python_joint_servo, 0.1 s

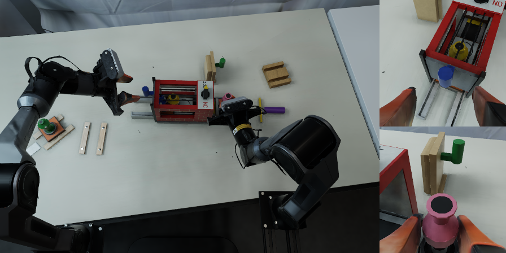R joints 32 108 -19 26 -58 -1, 346 -188 80, 90 10 -42, 10 -99 -1, 30. L joints 0 105 -73 -53 57 96, 376 96 176, 17 -69 -71, -97 -24 0, 53. Camera 6 -2 869, 32 -7 -94, -14 -99 2
right.servo_j([0.558, 1.883, -0.327, 0.462, -1.015, -0.014])
right.gripper.move(0.030)
left.servo_j([-0.007, 1.839, -1.275, -0.924, 0.992, 1.681])
left.gripper.move(0.053)

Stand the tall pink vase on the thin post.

right.servo_j([0.552, 1.906, -0.323, 0.442, -1.036, 0.002])
right.gripper.move(0.018)
left.gripper.move(0.052)
